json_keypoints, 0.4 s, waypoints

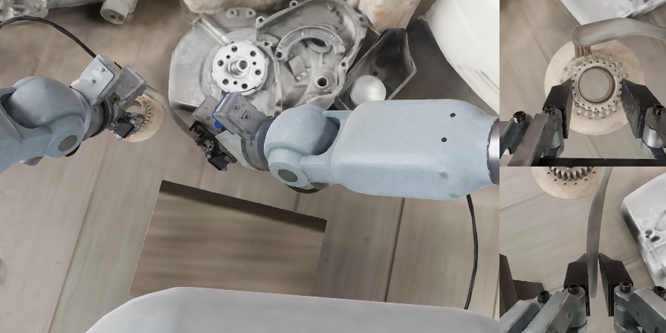R 435 127 133, 26 52 -82, 88 -47 -2, 11. L 477 244 136, 39 -17 -90, -61 -78 -12, 38. Camera 90 20 1186, 28 2 -96, 8 -100 0
{"right": {"points": [403.7, 65.1, 230.8, 421.0, 134.2, 133.1, 448.2, 119.6, 132.4]}, "left": {"points": [430.0, 264.0, 244.1, 459.6, 221.3, 132.1, 495.0, 266.4, 139.2]}}

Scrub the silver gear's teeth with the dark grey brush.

{"right": {"points": [430.5, 94.0, 198.2, 453.3, 160.1, 100.1, 470.9, 150.8, 100.0]}, "left": {"points": [444.0, 325.5, 211.2, 474.9, 284.3, 101.1, 499.1, 315.5, 103.3]}}
